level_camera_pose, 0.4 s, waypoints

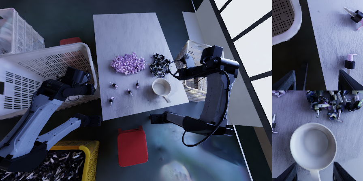R 318 469 258, -19 92 35, 96 10 27, 43. L -256 568 169, 6 96 29, 100 -6 1, 52. Camera 745, 9 95 29, 100 -9 0
R579617314481592535596510527043 L436642292506596529600494501052

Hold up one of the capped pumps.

R573627312459589520585530543032 L456664280504596528600496498051
